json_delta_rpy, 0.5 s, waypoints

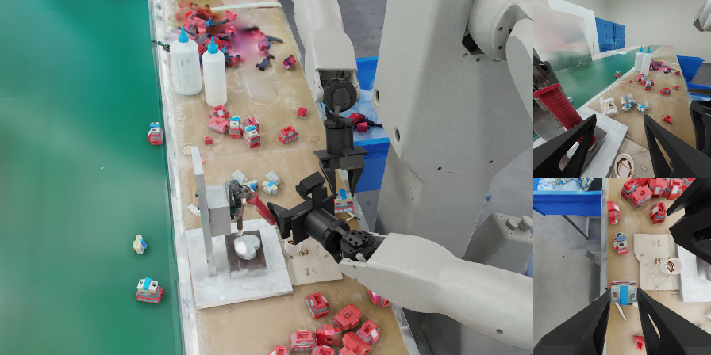R 207 1 110, -1 49 -87, 100 -1 -2, 37. L 340 39 153, 45 -88 -16, -89 -45 0, 70. Camera 523 835 1027, -13 -70 -71, -98 18 0

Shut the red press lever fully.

{"right": {"position": {"x": -4.7, "y": 26.1, "z": -35.3}, "rotation": {"roll": 0.7, "pitch": -0.8, "yaw": 4.7}, "grip": 0.34}, "left": {"position": {"x": 1.9, "y": 1.2, "z": -3.3}, "rotation": {"roll": 0.6, "pitch": -0.3, "yaw": 1.3}}}
